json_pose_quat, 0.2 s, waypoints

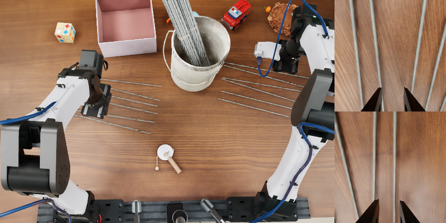R 442 -352 50, 5 -2 -100, 97 -24 5, 21. L 316 223 42, 7 -1 -100, 97 -21 7, 20. Camera 24 30 894, 31 -1 -95, -2 -100 1
{"right": {"position": [0.442, -0.352, 0.050], "rotation": [0.024, 0.788, 0.616, 0.013], "gripper": 0.021}, "left": {"position": [0.316, 0.223, 0.042], "rotation": [0.026, 0.779, 0.626, 0.023], "gripper": 0.020}}

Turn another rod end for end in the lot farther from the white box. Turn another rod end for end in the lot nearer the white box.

{"right": {"position": [0.460, -0.354, 0.042], "rotation": [0.021, 0.784, 0.620, 0.016], "gripper": 0.022}, "left": {"position": [0.312, 0.228, 0.029], "rotation": [0.013, 0.768, 0.640, 0.014], "gripper": 0.022}}
